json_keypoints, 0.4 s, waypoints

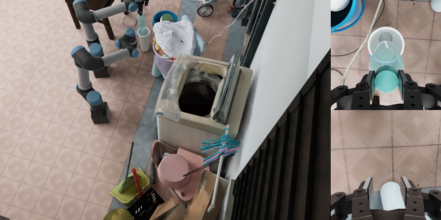R 347 211 348, 4 7 -100, 35 93 8, 36. L 427 509 525, 0 0 -100, -26 -97 0, 29. Camera 498 -1606 2698, 3 46 -89, 100 -7 0
{"right": {"points": [342.0, 202.8, 467.2, 336.6, 185.0, 345.4, 356.5, 237.2, 349.8]}, "left": {"points": [426.2, 509.3, 644.5, 420.2, 485.2, 524.6, 432.8, 532.3, 524.5]}}

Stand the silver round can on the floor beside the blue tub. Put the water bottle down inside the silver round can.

{"right": {"points": [337.3, 183.9, 469.8, 332.1, 167.0, 347.9, 352.5, 219.1, 352.7]}, "left": {"points": [427.7, 508.6, 644.7, 425.5, 498.3, 524.7, 430.6, 517.7, 524.6]}}
